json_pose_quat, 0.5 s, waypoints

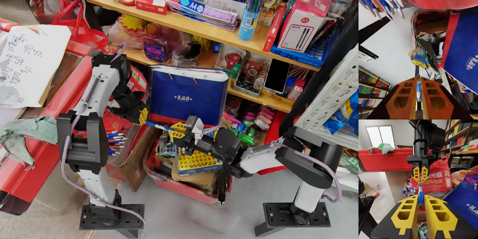R 235 103 180, 43 90 1, 90 -43 0, 10. L 286 209 163, -20 -37 -91, 90 -44 -2, 5. Camera -158 87 959, 49 0 -87, -1 -100 0
{"right": {"position": [0.235, 0.103, 0.180], "rotation": [0.380, -0.595, -0.375, -0.601], "gripper": 0.010}, "left": {"position": [0.286, 0.209, 0.163], "rotation": [0.107, 0.826, 0.520, -0.188], "gripper": 0.005}}

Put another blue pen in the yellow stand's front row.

{"right": {"gripper": 0.000}, "left": {"position": [0.287, 0.209, 0.164], "rotation": [0.111, 0.825, 0.520, -0.191], "gripper": 0.022}}
